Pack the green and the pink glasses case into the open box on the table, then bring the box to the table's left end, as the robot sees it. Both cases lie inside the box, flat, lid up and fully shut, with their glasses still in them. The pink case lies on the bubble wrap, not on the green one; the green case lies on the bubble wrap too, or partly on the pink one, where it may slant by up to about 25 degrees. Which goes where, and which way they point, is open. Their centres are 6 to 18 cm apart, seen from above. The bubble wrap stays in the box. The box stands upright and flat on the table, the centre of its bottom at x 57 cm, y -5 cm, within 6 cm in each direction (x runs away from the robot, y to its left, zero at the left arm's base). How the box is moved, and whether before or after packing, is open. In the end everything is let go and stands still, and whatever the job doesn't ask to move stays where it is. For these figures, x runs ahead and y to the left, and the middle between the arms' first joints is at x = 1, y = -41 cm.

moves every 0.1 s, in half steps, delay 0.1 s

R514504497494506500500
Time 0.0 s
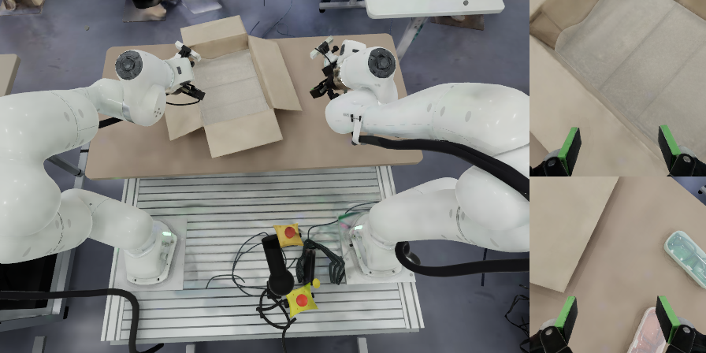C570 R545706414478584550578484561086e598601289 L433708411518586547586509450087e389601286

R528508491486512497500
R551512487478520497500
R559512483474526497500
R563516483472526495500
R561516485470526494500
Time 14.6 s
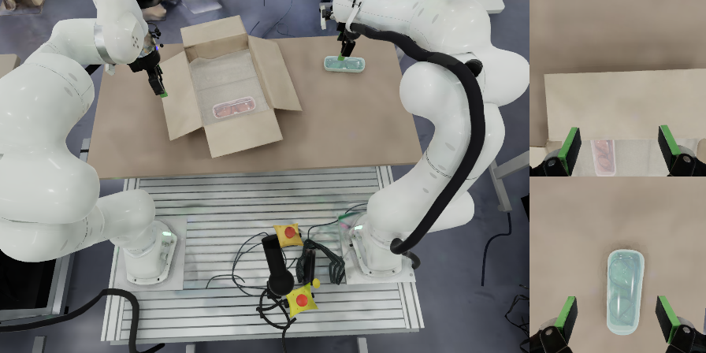C570 R567715456487599501508500600086e591613341 L413695404500600500472500596087e403602287

R523508513
R508508506500502502500
R504510502
R510516505
R508514504
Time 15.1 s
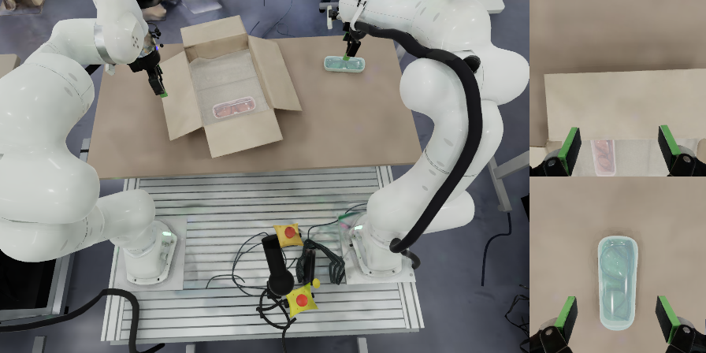C570 R571718458486599501510500600086e592615343 L413695404500600500472500596087e403602287

R506510504500502502500
R506508504
R508510504
R504508504
hold
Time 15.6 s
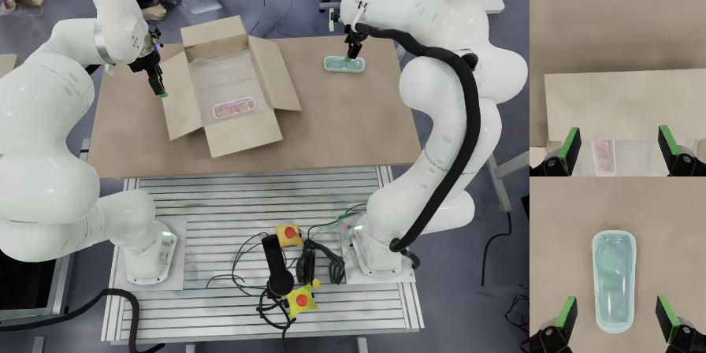C570 R573721459486599501511500599086e592616345 L413695404500600500472500596087e403602287

hold
hold
hold
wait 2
R502522496
R502540494
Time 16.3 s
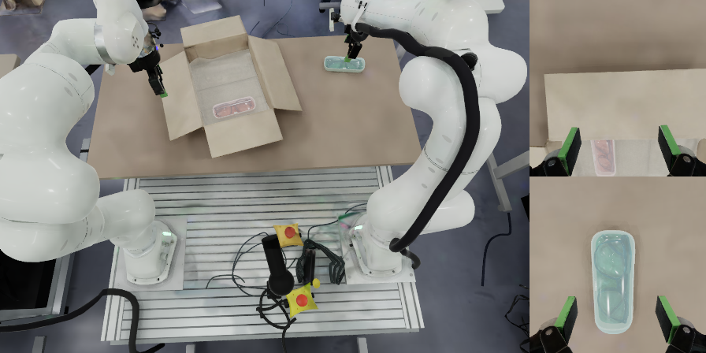C570 R573722459485599501511501599086e592616346 L413695404500600500472500596087e403602287

R502542498
R502532502502498500500
R500522500
R500526498
R500524500500498500500
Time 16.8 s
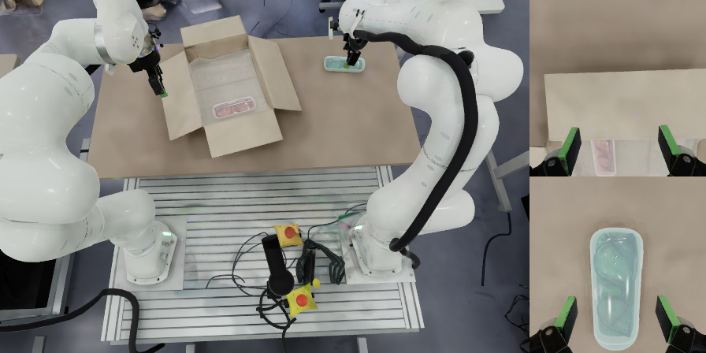C570 R574731458485599501510500600086e592618348 L413695404500600500472500596087e403602287

R500516500
R500512502
R500514502
R498518502
R498514500
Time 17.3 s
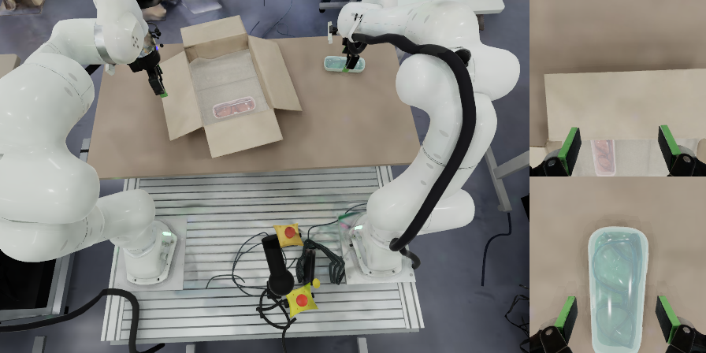C570 R574734458485599501509501600086e592619349 L413695404500600500472500596087e403602287

R498508500502500500460
R500504502502500500460
R500502500500500500460
R500500500500500500460
R498500500500500500460
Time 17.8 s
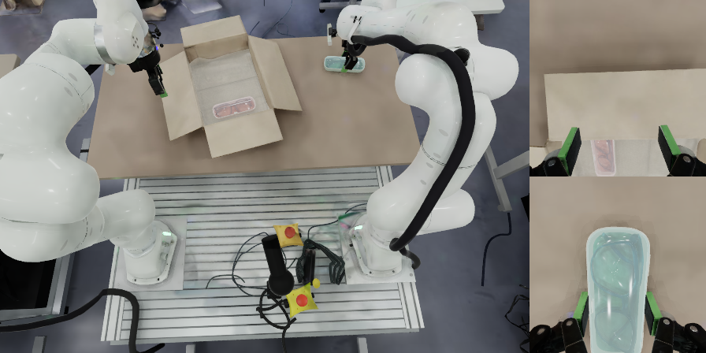C570 R574735458485599501509500600060e592619350 L413695404500600500472500596087e403602287

R498500500500500500460
R498500500500500500460
R500500500500500500460
hold
R500482500
R500464500
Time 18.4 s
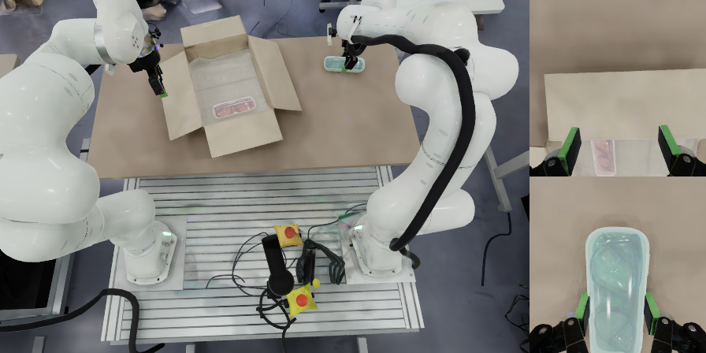C570 R574735459485599501509500600060e592618348 L413695404500600500472500596087e403602287

R480424495500494500490
R462400490500490500490
R439408485500490500490
R431434482498494498490
R435462485498494498490
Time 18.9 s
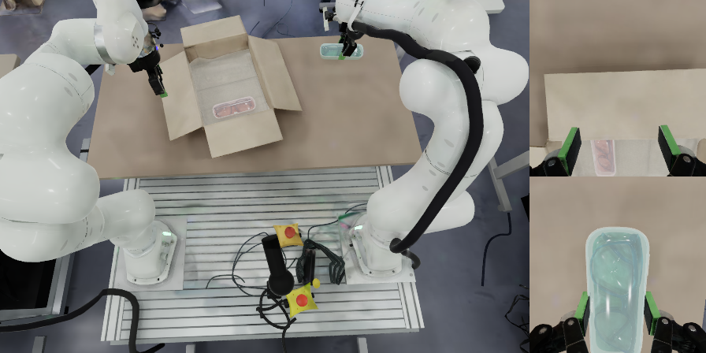C570 R565716456485599500503500600060e591614343 L413695404500600500472500596087e403602287

R441464487
R447460487500496500490
R445462485500494500490
R439470485500494498490
R441474487
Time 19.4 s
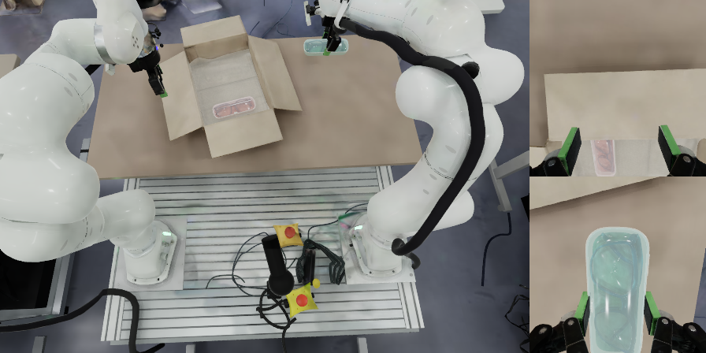C570 R547706453485599499496501600060e587613340 L413695404500600500472500596087e403602287

R437478487500496498490
R437480485500494500490
R437486485
R435492487500496498490
R433496488500494498490
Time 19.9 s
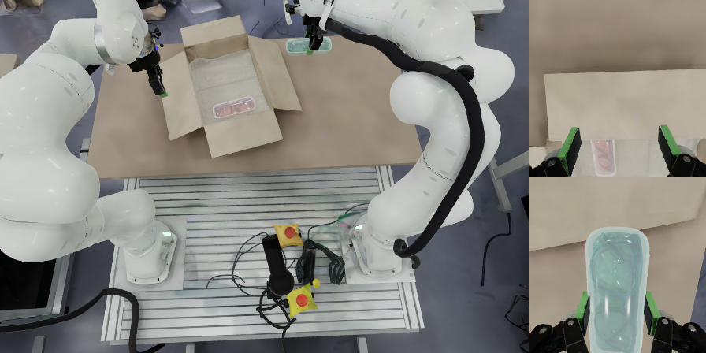C570 R530701448485599498492501600060e583613339 L413695404500600500472500596087e403602287

R433498488
R437498489500496500490
R435498487502494498490
R431500486500496498490
R431502486500496498490
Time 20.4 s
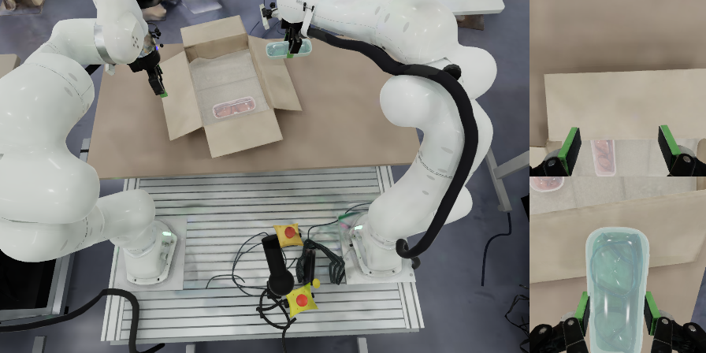C570 R514701445485599498487500599060e579615341 L413695404500600500472500596087e403602287

R433500488500496500490
R435498489500496500490
R435498487500496498490
R433500488500494498490
R431500488
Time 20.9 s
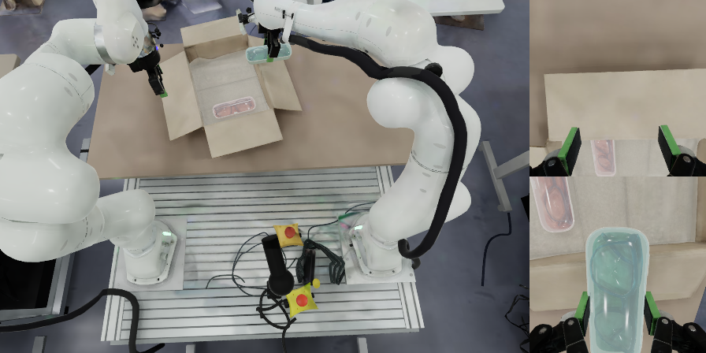C570 R497701441485599497483501598060e573619343 L413695404500600500472500596087e403602287

R433500488500496500490
R435500489502496498490
R433502488502496498490
R431506488500494498490
R433510488500494500490
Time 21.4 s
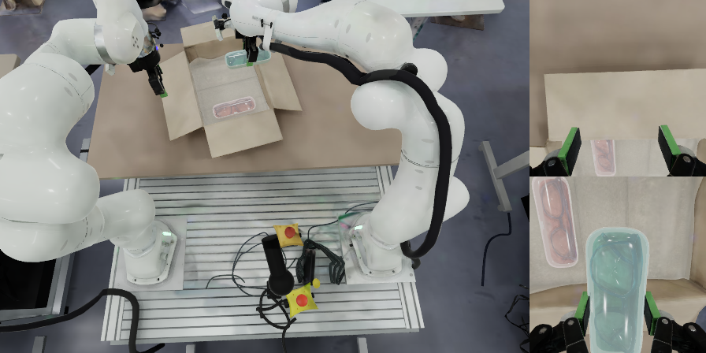C570 R479702437486599497478500597060e565624347 L413695404500600500472500596087e403602287

R436520491500494500490
R439528489500494500490
R444538491
R450546493502498498490
R464556496
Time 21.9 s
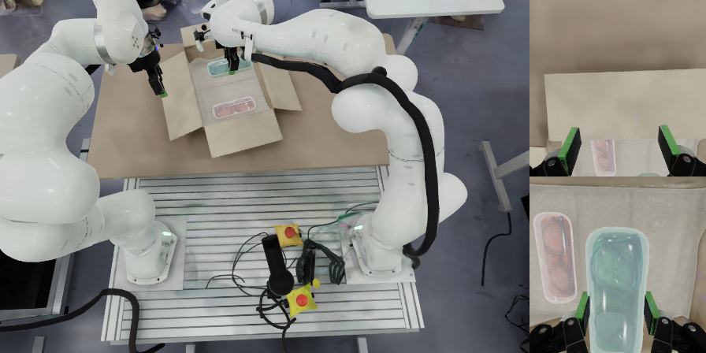C570 R464709433486599495473501596060e557633350 L413695404500600500472500596087e403602287

R470562496
R486562501
R494554504
R496540502
R496532500
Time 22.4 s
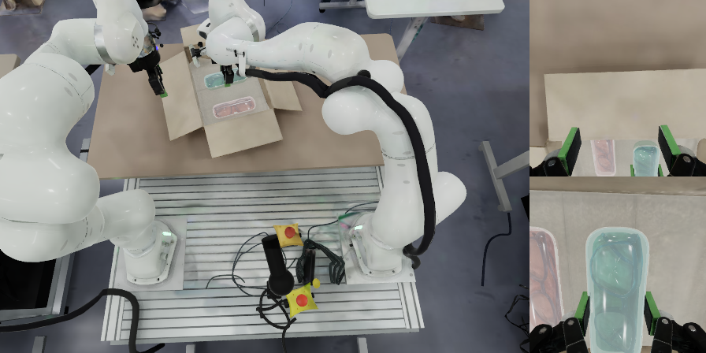C570 R459725432486599495472501596060e553639353 L413695404500600500472500596087e403602287

R498528502
R500524502
R500518502
R498510502
R498512502
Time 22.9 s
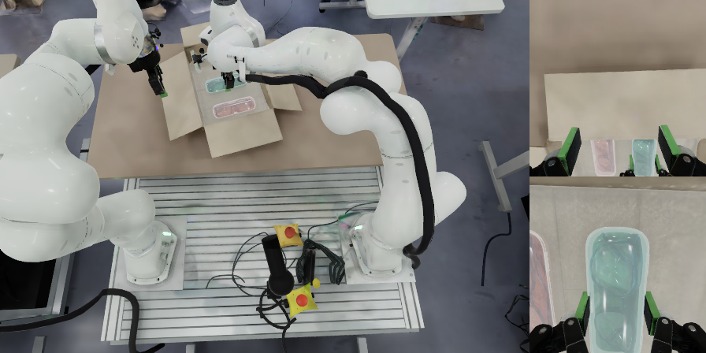C570 R459730432486599495472501596060e553640354 L413695404500600500472500596087e403602287

R498514502
R500516502
R500514502
R500508502
R498504502
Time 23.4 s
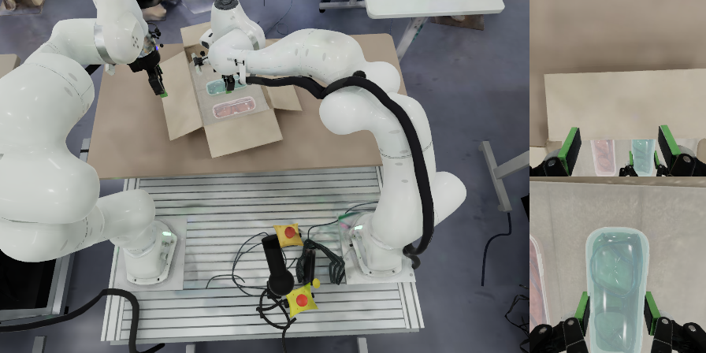C570 R459733432486599495472501596060e552641354 L413695404500600500472500596087e403602287

hold
hold
hold
R498500502500500500527
R500500500500500500527
R500472500500500500527
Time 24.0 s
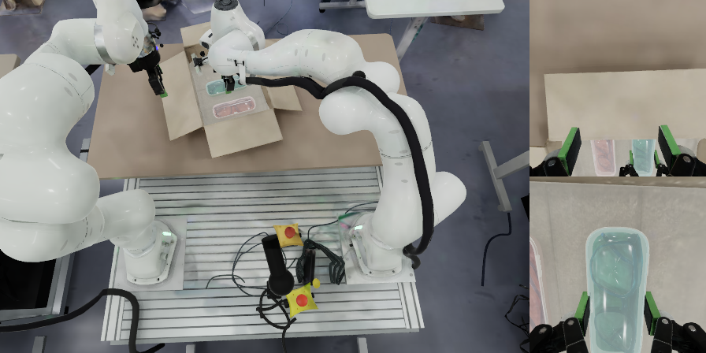C570 R458733433486599496472500596064e552641354 L413695404500600500472500596087e403602287

R500446500500500500519
R506424496498500500510
R512426495
R514432495
R510454497
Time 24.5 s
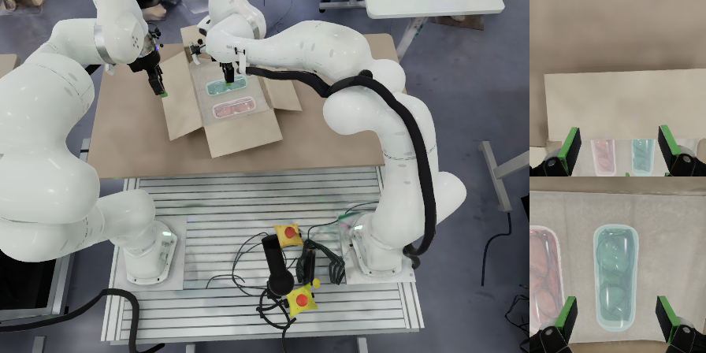C570 R460717433486599496473500596086e555636351 L413695404500600500472500596087e403602288

R520456493 L508500502
R532456494 L516502505
R545440490 L522502507
R533454490 L516504509
R537472488 L527506511
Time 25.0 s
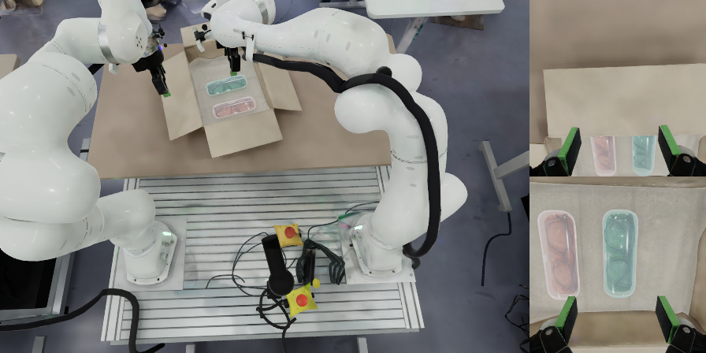C570 R466705432486599496473500596086e559629348 L415695405500600500473500596087e403602288

R551480491 L543508516
R549476491 L543506514
R551476487 L541506516
R553488485 L545508518
R571488490 L561514521
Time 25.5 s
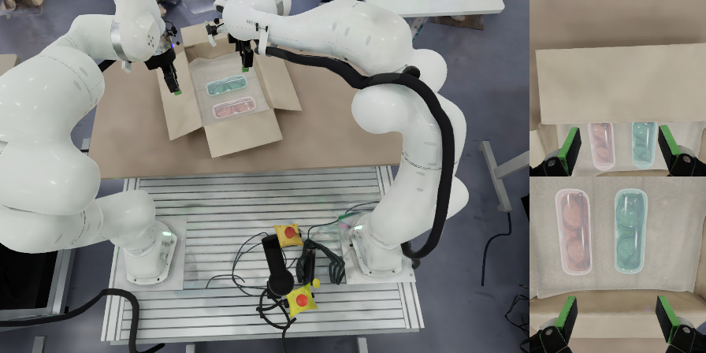C570 R479699430486599495472501596086e567620343 L426697408501600500473500596087e402601294

R573480488 L559516523
R537490488 L529508516
R528496491 L525510511
R532494494 L526514509
R544490492 L533518512
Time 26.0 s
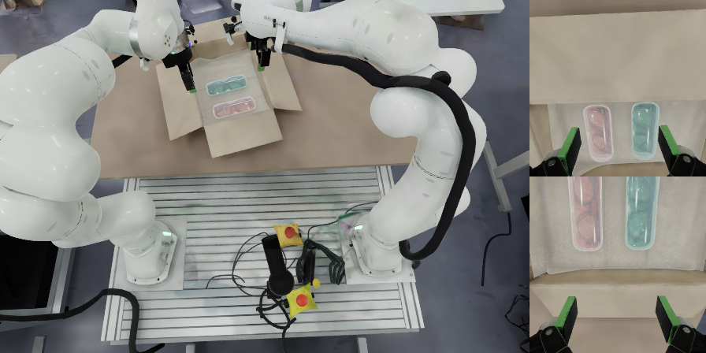C570 R490696428486599495472501596086e573614337 L435700411501600500473500596087e402602300

R530490492 L523512511
R508500494 L512512509
R500504498 L510516505
L510520505
L508518506
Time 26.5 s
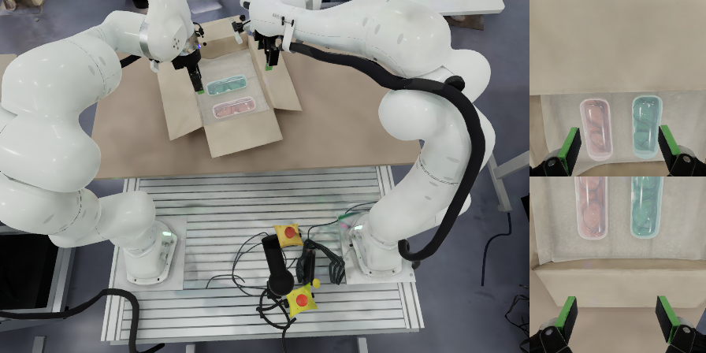C570 R495694428486599495472501596086e575612334 L440704413501600500473500596087e401602304

L508514504
L508514504
L508514504
L506510504
L504506502
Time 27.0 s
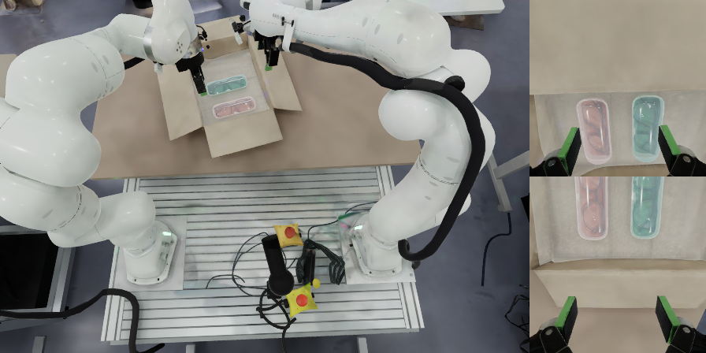C570 R495694427486599495472501596086e575612334 L442707413501600500473500596087e401603307

hold
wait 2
L500516500
L500532500
L500556498
L498568500
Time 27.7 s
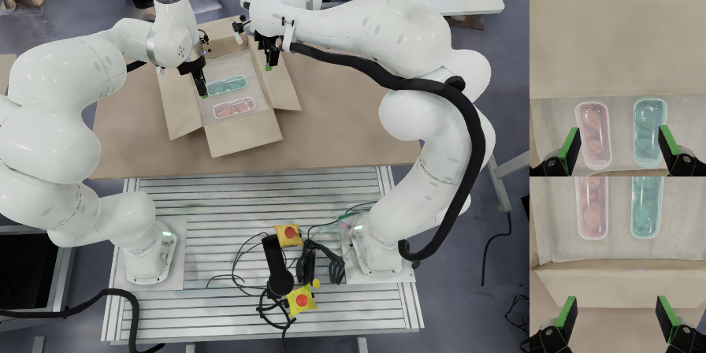C570 R495694427486599495472501596086e575612334 L442711413500600500472500596087e400603308

L490562495
L480550495
L470524494
L466510494500504502500
L460500498500508500500
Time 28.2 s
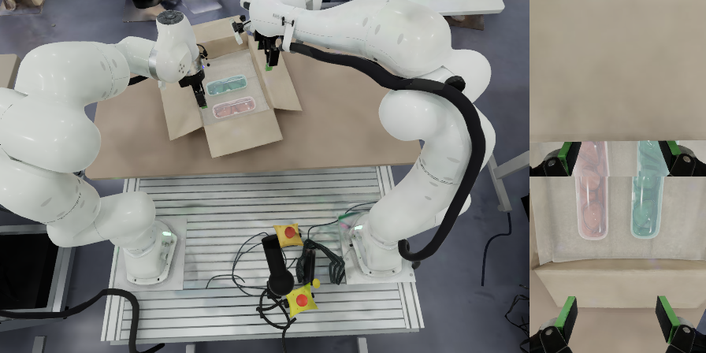C570 R495694427486599495472501596086e575612334 L436723412500600500473500596087e399604312

L456498498500512500500
L442500501500516500500
L434500504500518500500
L429500510500520498500
L429500512498520498500
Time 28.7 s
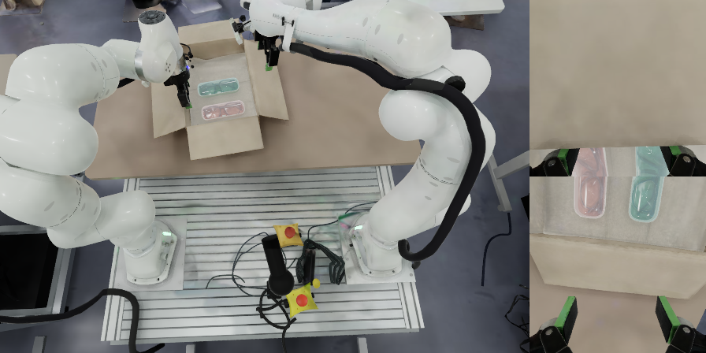C570 R495694427486599495472501596086e575612334 L422723413500600500488500599087e398603310

L433500514500520500500
L435500515500520500500
L435500521500522500500
L433502524498520500500
L434502527498520500500
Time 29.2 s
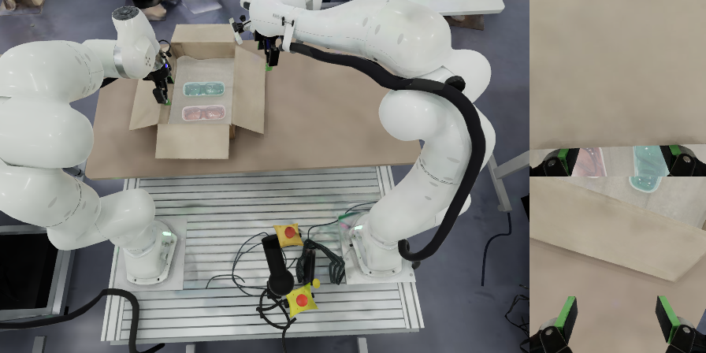C570 R495694427486599495472501596086e575612334 L405723417500600500506500600087e394603312

L436502529498520500500
L436500531500520500500
L436500533500522500500
L438500535500522500500
L440500535498520500500
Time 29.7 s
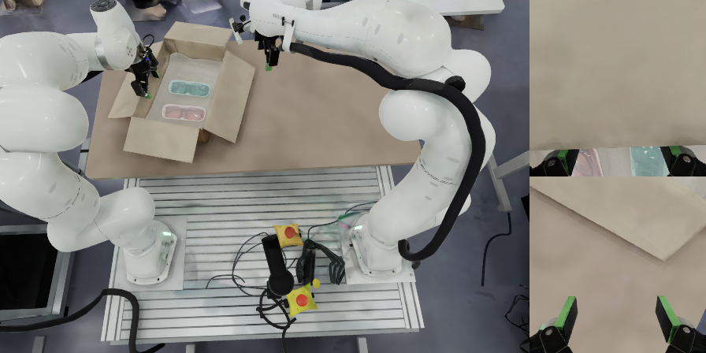C570 R495694427486599495472501596086e575612334 L389723425500600500525500597087e389605318

L442500539498520500500
L448500539500518500500
L465500526500512500500
L473500521498510500500
L477500521498510500500
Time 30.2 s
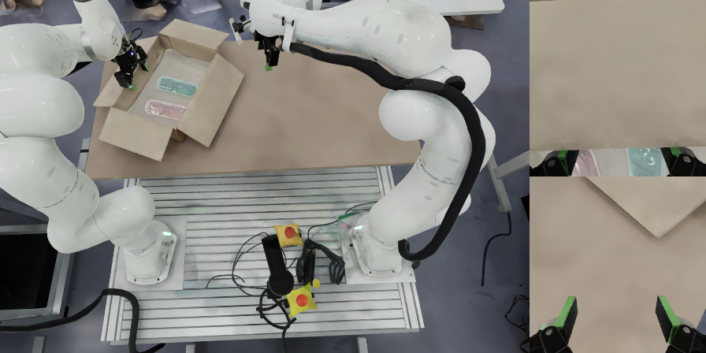C570 R495694427486599495472501596086e575612334 L379723432500600500538500593087e385608325

L471500526500510500500
L475502519500508500500
L483500513500506502500
L485500511500506502500
L487500511
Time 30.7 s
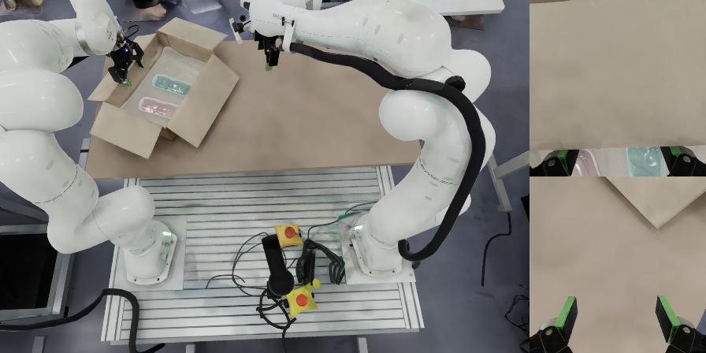C570 R495694427486599495472501596086e575612334 L373723437500600500545500589087e382610329

L485502511498504500500
L485500511498506500500
L485500513
L490500507
L496500502
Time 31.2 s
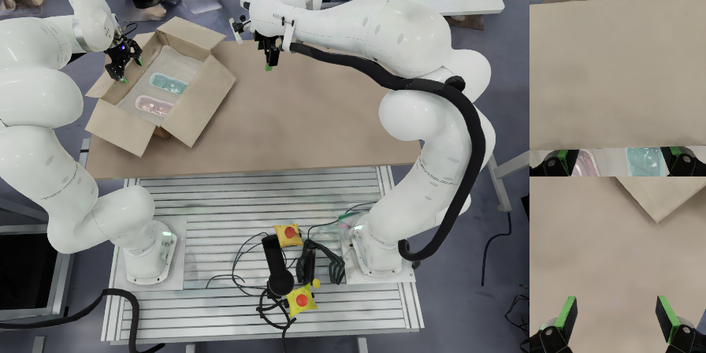C570 R495694427486599495472501596086e575612334 L371723440500600500547500588087e381611330

hold
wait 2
L508482494
L519464489
L521428489
L515408491
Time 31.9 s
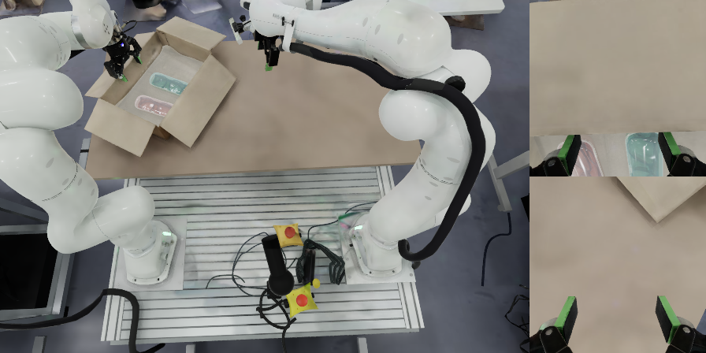C570 R495694427486599495472501596086e575612334 L373716439499600500548501588087e383610328

L504398496
L502402498
L502446498
L502484498
L504510500
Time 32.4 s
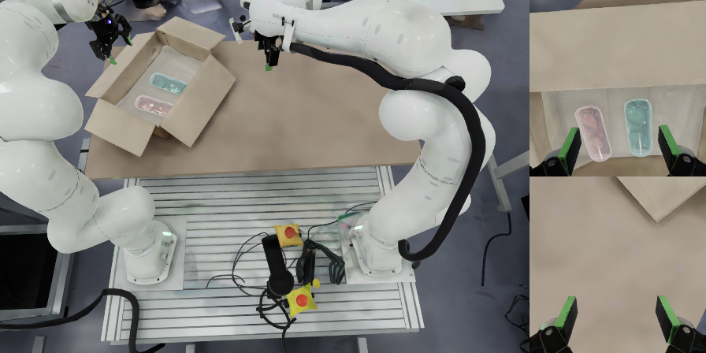C570 R496694427486599495472501596086e575612334 L373698438499600499547501588087e386607322

L504504502
hold
hold
hold
hold
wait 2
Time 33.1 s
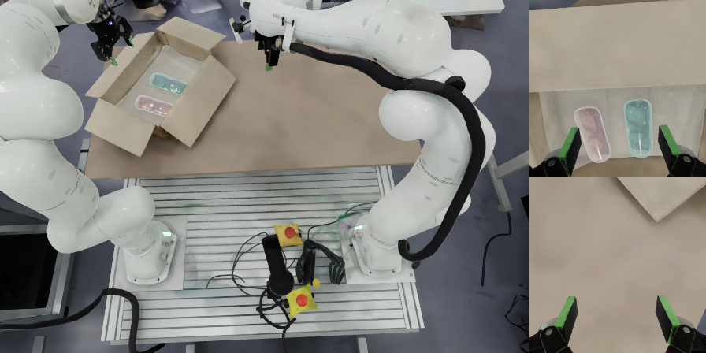C570 R496694427486599495472501596086e575612334 L374698438500600499547501588087e385607323

hold
hold
hold
hold
hold
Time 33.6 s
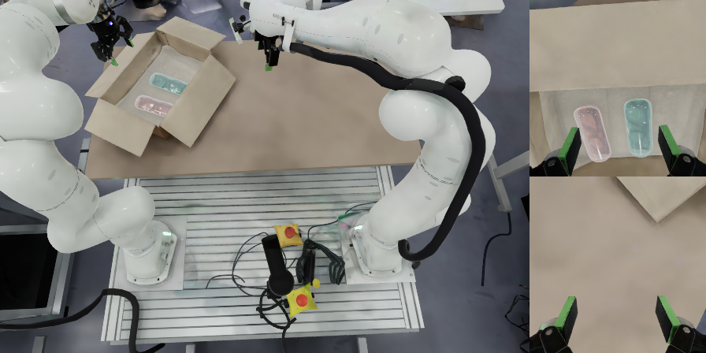C570 R496694427486599495472501596086e575612334 L374698438500600499547501588087e386607322

hold
hold
hold
hold
hold
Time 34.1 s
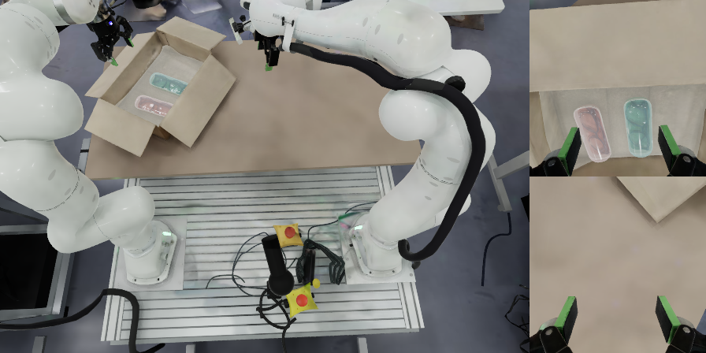C570 R496694427486599495472501596086e575612334 L374698438500600499547501588087e386607322

done
